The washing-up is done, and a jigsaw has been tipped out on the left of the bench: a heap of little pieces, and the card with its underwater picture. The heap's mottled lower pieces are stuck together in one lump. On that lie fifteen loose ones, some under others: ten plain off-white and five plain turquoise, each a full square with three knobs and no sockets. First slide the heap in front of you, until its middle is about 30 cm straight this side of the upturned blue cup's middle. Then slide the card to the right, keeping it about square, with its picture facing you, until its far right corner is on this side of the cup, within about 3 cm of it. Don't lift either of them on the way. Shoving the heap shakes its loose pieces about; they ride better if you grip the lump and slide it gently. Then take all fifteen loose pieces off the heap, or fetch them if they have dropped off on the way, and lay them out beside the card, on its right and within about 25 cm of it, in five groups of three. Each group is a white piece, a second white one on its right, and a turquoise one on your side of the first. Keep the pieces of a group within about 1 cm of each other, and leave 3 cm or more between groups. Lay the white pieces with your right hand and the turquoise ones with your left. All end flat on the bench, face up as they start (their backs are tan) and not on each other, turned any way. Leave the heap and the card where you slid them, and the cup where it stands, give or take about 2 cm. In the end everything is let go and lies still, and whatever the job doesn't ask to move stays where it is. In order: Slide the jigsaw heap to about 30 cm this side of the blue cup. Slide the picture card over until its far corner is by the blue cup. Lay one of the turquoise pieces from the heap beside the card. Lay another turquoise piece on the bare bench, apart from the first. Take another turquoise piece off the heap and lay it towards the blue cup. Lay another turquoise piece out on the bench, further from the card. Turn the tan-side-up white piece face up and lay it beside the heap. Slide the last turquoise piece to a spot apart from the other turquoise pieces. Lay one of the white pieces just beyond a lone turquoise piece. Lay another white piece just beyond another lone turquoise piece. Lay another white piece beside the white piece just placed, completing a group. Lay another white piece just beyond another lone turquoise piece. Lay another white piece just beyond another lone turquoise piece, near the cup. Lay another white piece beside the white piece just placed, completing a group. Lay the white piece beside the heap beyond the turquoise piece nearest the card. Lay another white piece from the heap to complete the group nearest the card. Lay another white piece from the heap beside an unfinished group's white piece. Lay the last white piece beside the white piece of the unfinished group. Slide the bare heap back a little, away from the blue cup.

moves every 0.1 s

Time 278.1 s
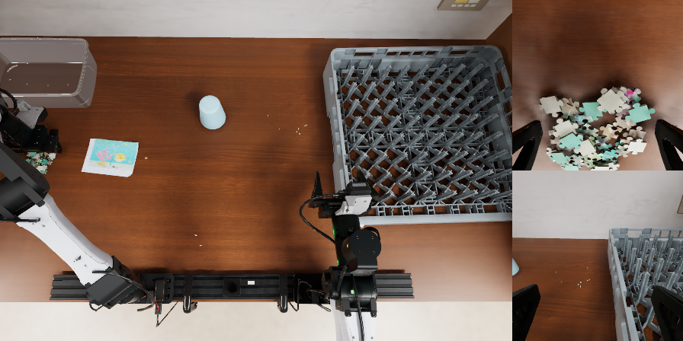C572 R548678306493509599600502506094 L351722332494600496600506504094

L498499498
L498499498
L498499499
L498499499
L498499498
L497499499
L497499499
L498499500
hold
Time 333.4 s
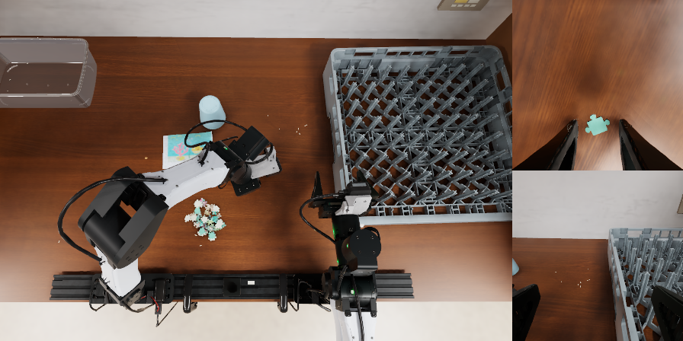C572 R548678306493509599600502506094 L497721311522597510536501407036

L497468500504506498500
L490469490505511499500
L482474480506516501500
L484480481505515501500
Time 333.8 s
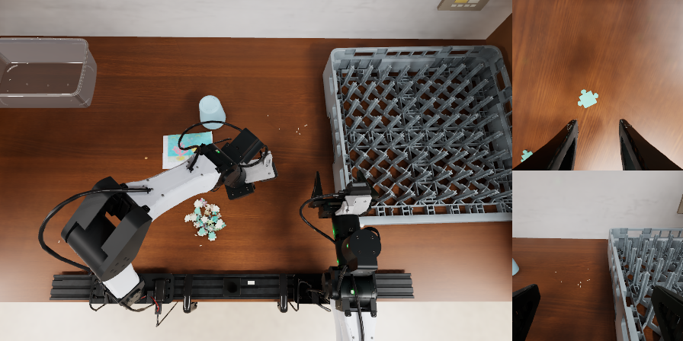C572 R548678306493509599600502506094 L494717308522597510530503405036

L481484479504515502500
L479486475504516503500
L479486475504515503500
L480485475506516502500
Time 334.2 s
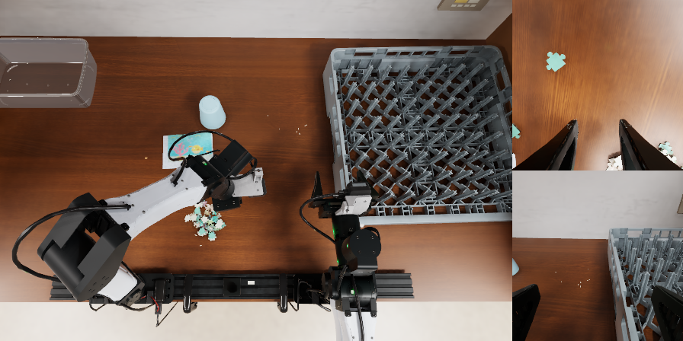C572 R548678306493509599600502506094 L486716300519598508518504402036

L478487473506517503500
L479488476505516503500
L479488476505516503500
L476489472505517503500
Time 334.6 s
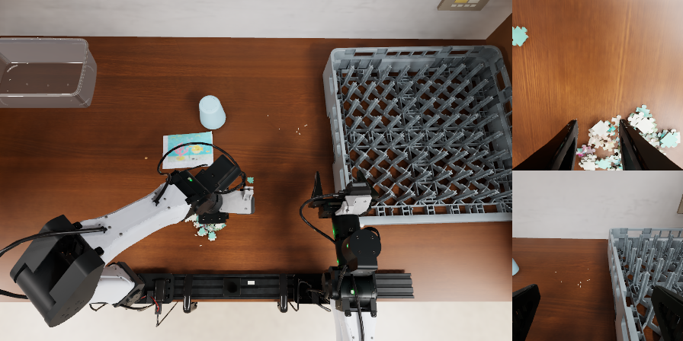C572 R548678306493509599600502506094 L478714290516598508502508400036

L479490475505516502500
L480490476505516502500
L481492477505515502500
L481492477505514502500
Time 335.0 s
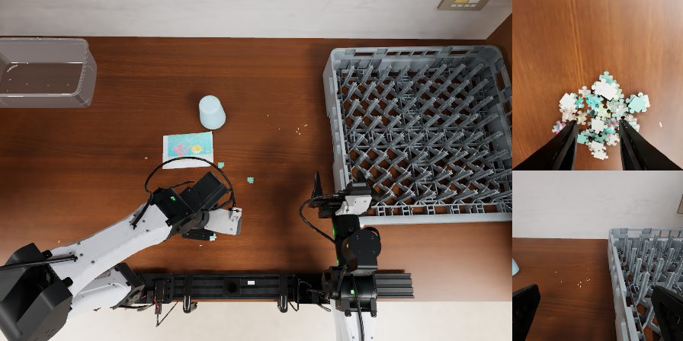C572 R548678306493509599600502506094 L471713283515598509490511401036

L486492484504512501500
L489496487504511501500
L490499489503510501500
L490500489503509502500
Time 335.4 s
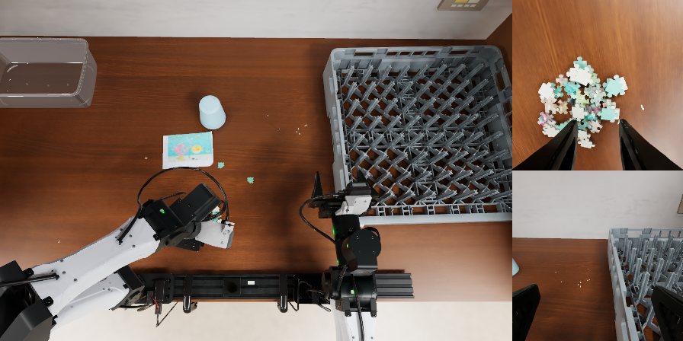C572 R548678306493509599600502506094 L467713278514598510481513403036

L493498493503507501500
L496500496502505500500
L498502498501504500500
L499504499501503500500
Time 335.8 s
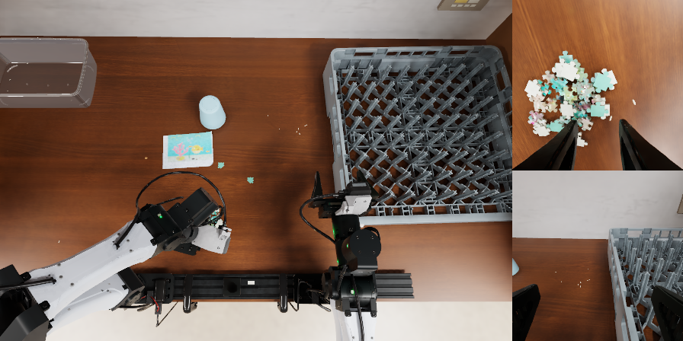C572 R548678306493509599600502506094 L465715276513599510477513404036

L500503501502503499500
L500504500
L500504500
L500502500
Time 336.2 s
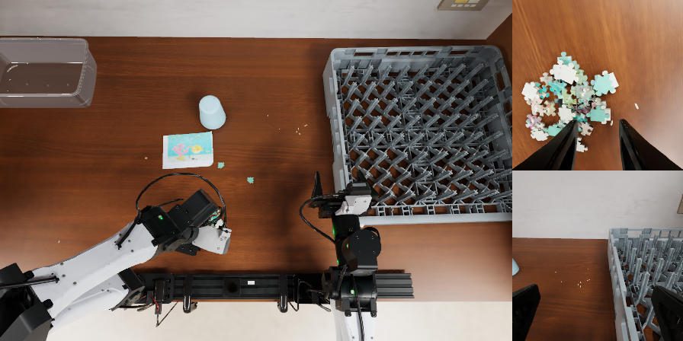C572 R548678306493509599600502506094 L465716276513598511477514404036

hold
hold
hold
hold
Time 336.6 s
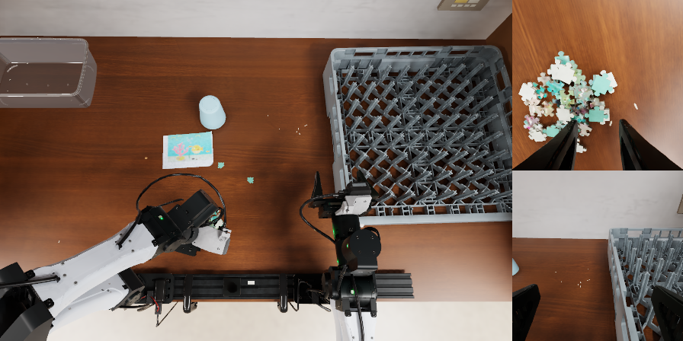C572 R548678306493509599600502506094 L465717276513599511476514404036

hold
hold
hold
hold
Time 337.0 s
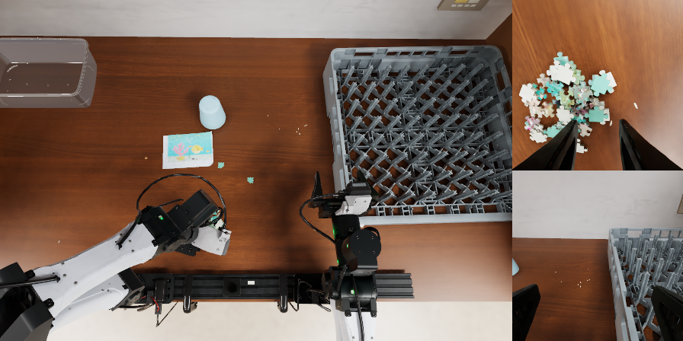C572 R548678306493509599600502506094 L465717276513599511474514404036

hold
hold
hold
hold
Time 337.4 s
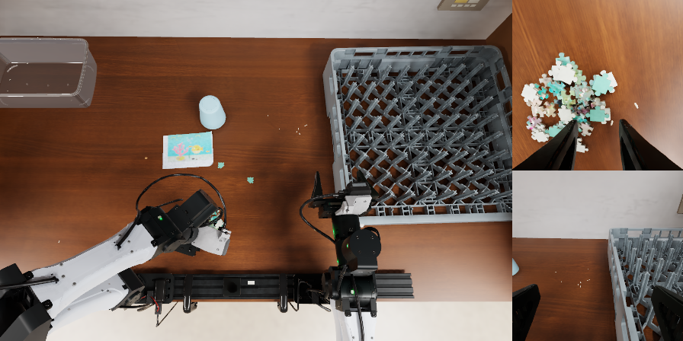C572 R548678306493509599600502506094 L465716276514598512474515405036

hold
L500501502
L500502503
L500504503
L499506501
L498506500
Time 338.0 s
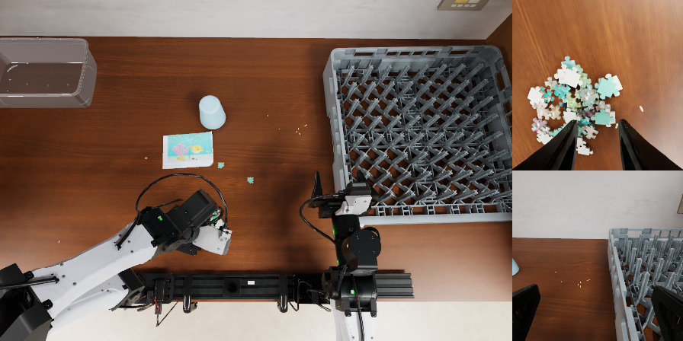C572 R548678306493509599600502506094 L466716277515598513474517405036

L497505499498499502500
L498504499
L498503500
L498503500
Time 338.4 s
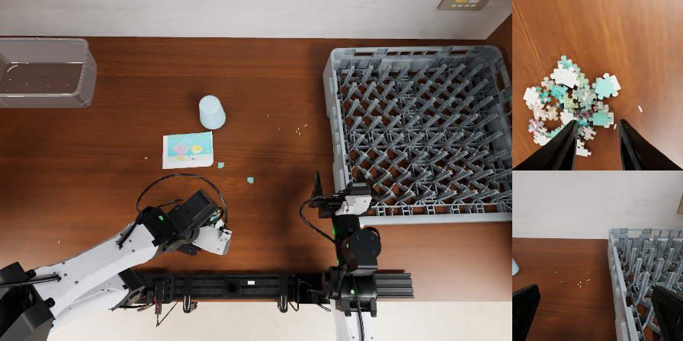C572 R548678306493509599600502506094 L465717276515598513473516405036

L498502500
hold
hold
hold
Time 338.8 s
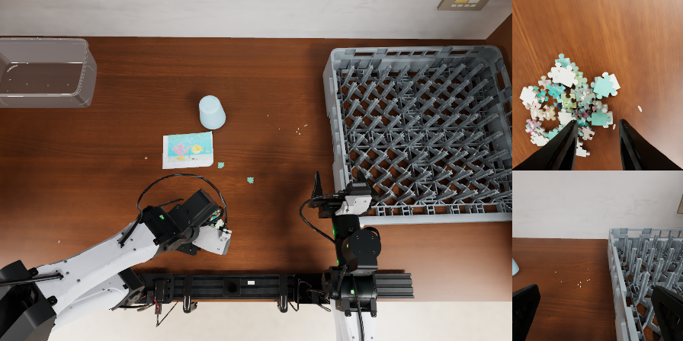C572 R548678306493509599600502506094 L465718276514598512474515405036

hold
L500502500499500500491
L500505500500500500491
L501506500500500499495
L500507499
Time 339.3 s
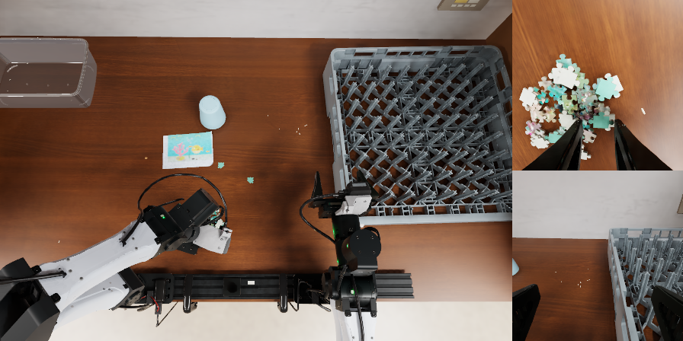C572 R548678306493509599600502506094 L465719277514598512474515405028

L499507498
L499505498
L500503498
L500502498
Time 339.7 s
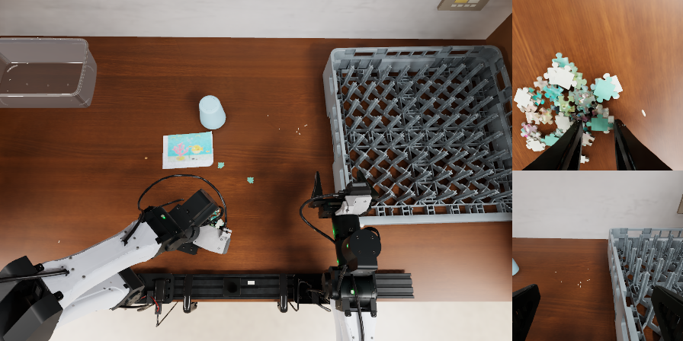C572 R548678306493509599600502506094 L465720277514598512474515405028

L500502498
L500502498
L500502499
hold
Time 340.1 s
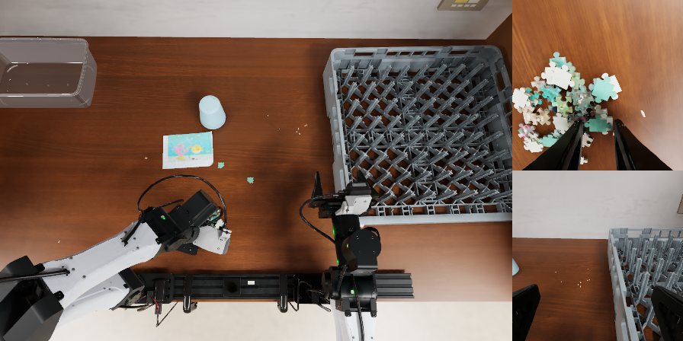C572 R548678306493509599600502506094 L465720277514598512475515405028

hold
hold
hold
L501500499499500500490
L501500499500500500490
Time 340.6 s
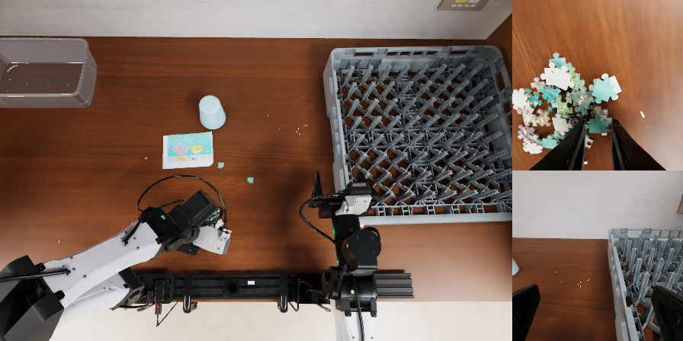C572 R548678306493509599600502506094 L465720276514598511475515404021

L501500500500500500495
hold
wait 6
L504492504502500498500
L508485508504500496500
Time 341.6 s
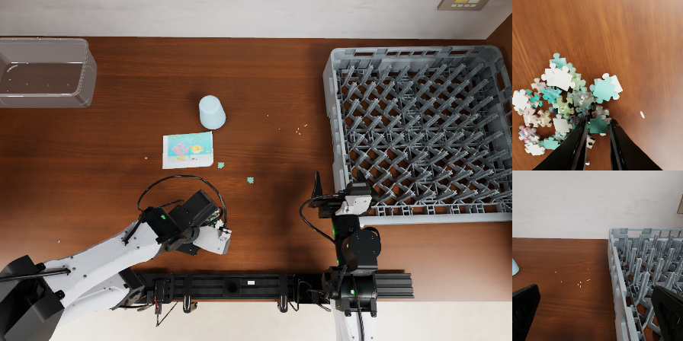C572 R548678306493509599600502506094 L465720276514598511475515404020

L507477507504500496500
L505470506504500496500
L508470511504498496500
L511475515503495497500
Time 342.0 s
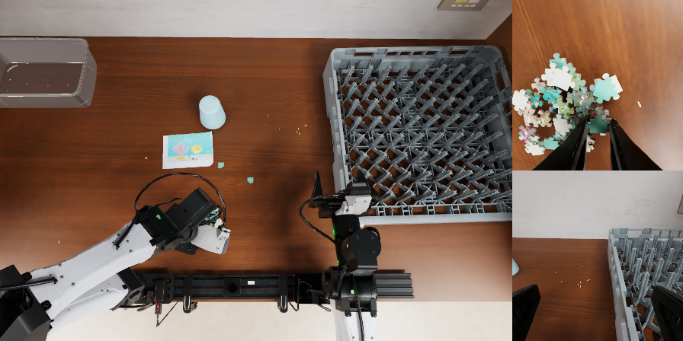C572 R548678306493509599600502506094 L465715277515598513475516405020

L515481525502490499500
L517486533500486500500
L518490540499484501500
L518491545500483502500
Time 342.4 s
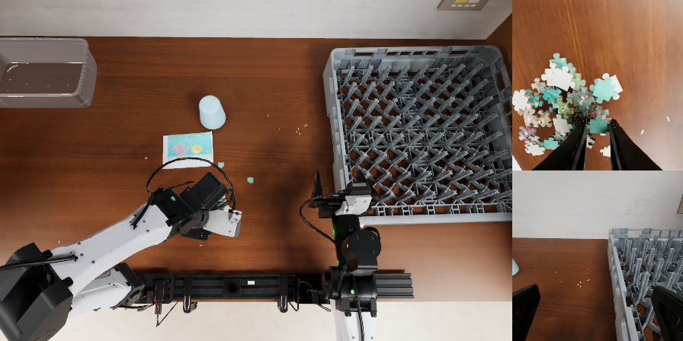C572 R548678306493509599600502506094 L472713285513599511485513402020

L515491541501485502500
L515491541501485502500
L514491543500485502500
L514492542501486501500
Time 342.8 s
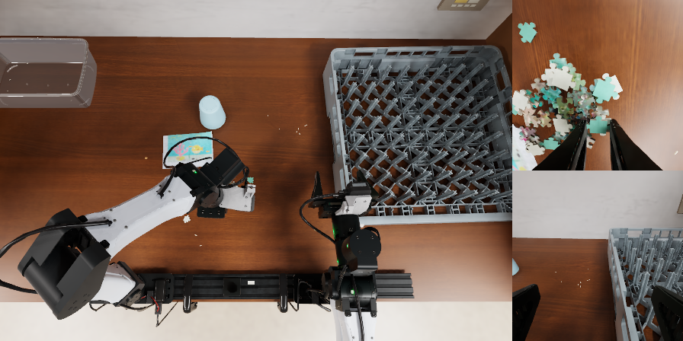C572 R548678306493509599600502506094 L478713297509599510497511401020

L514493542501486501500
L514492542500486502500
L514492541500487502500
L514493543501486502500
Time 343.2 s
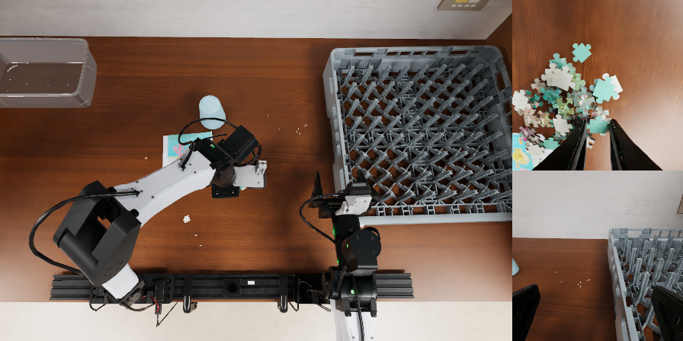C572 R548678306493509599600502506094 L484713307507599508507508401020

L514492544501485502500
L513493542501486501500
L513493542500486501500
L514493543500485502500
